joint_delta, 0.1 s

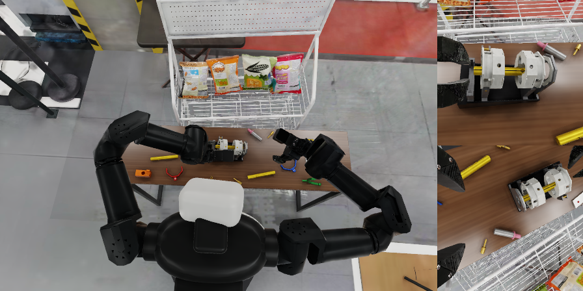R joints -51 -79 52 -131 -42 60 31, 426 -263 188, 33 31 -89, 89 -41 18, 80. L joints -111 21 -125 -119 91 49 29, 430 26 136, 46 -16 -87, -88 4 -47, 23. Camera 4 -26 1327, 35 2 -94, 5 -100 -1

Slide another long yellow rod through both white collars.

R500500500500500500500501 L470594510429478523460514
